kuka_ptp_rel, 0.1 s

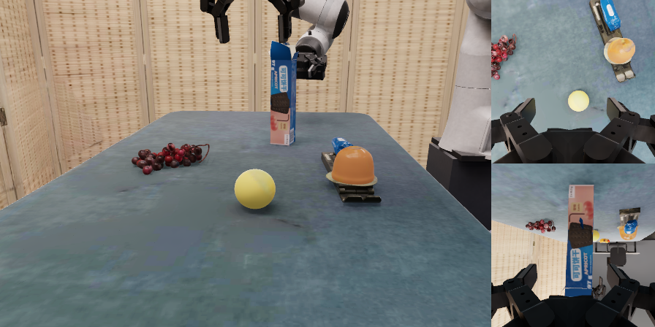R joints -30 21 -20 -129 60 88 -22, 409 -404 163, 33 88 -33, -94 34 -2, 85. L joints -5 -2 -11 -128 -13 125 55, 483 66 247, -6 -18 -98, -95 32 0, 85. Camera 447 668 241, 8 -95 -29, -100 -8 -1

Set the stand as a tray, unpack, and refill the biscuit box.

R: PTP_REL {A1 0.02, A2 -0.06, A3 0.00, A4 -0.11, A5 0.04, A6 0.13, A7 -0.03}
L: GRIP(84.8)
